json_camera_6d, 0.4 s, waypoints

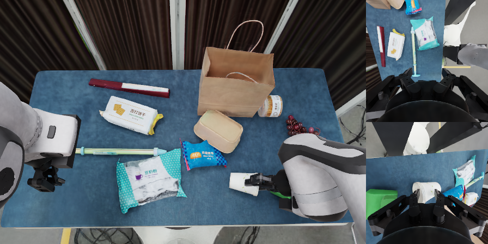R 228 198 784, -51 25 82, -84 -36 -41, 43. L -269 87 561, -2 39 92, -1 92 -39, 85. Camera 869, 1 -39 -92
{"right": {"position": [0.228, 0.198, 0.784], "rotation": [-0.187, 0.899, -0.396, -0.839, -0.356, -0.412], "gripper": 0.043}, "left": {"position": [-0.269, 0.087, 0.561], "rotation": [1.000, 0.020, 0.018, -0.012, 0.920, -0.391], "gripper": 0.085}}

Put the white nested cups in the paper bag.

{"right": {"position": [0.205, 0.179, 0.773], "rotation": [-0.184, 0.902, -0.390, -0.846, -0.348, -0.405], "gripper": 0.043}, "left": {"position": [-0.269, 0.088, 0.561], "rotation": [1.000, 0.020, 0.018, -0.012, 0.920, -0.391], "gripper": 0.085}}
